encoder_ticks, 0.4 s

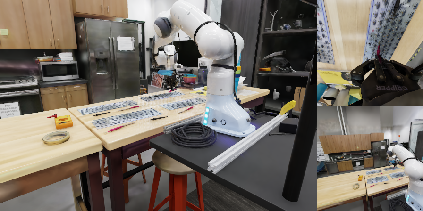R joints 5 55 -40 -91 38 136 38, 613 -353 44, 1 -13 -99, 100 7 0, 10. Camera -413 720 358, 71 -64 -29, -67 -74 -1
2104,2673,1592,1015,2478,3600,2478,10

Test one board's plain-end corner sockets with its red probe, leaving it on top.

2114,2701,1581,1049,2489,3572,2605,0
